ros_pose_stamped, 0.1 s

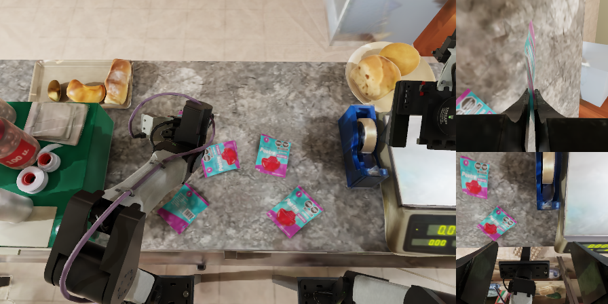R 280 -279 326, 49 0 -87, -3 -100 -2, 87. L 424 133 83, 71 23 -66, 70 -18 69, 4. Camera 60 40 800, 36 1 -93, 1 -100 -1
right_pose: {position: {x: 0.2796, y: -0.2787, z: 0.3261}, orientation: {x: -0.967, y: 0.016, z: -0.254, w: 0.005}}
right_gripper: {position: 0.0870}
left_pose: {position: {x: 0.4244, y: 0.1334, z: 0.0830}, orientation: {x: 0.673, y: 0.616, z: 0.374, w: 0.170}}
left_gripper: {position: 0.0041}

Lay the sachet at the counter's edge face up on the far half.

right_pose: {position: {x: 0.2794, y: -0.2787, z: 0.3262}, orientation: {x: -0.967, y: 0.016, z: -0.254, w: 0.005}}
left_pose: {position: {x: 0.4593, y: 0.1324, z: 0.0779}, orientation: {x: 0.592, y: 0.664, z: 0.391, w: 0.235}}
left_gripper: {position: 0.0000}
